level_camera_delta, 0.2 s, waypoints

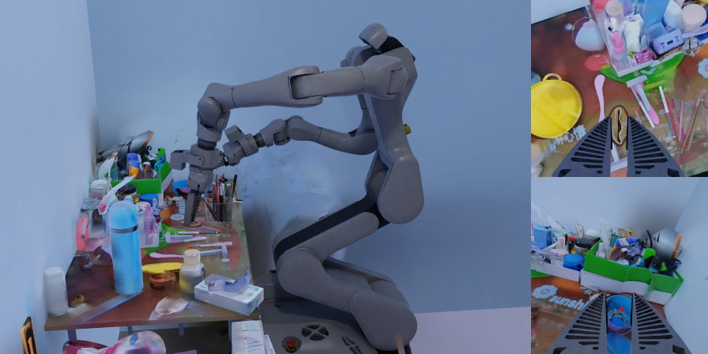R -256 720 2082, -92 37 -13, -24 -25 94, 41. L -231 735 1635, -24 97 -1, 21 6 98, 25. Camera 838, 0 34 94, 100 0 0

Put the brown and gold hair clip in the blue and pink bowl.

R522508492500498507501 L502474510503498504495
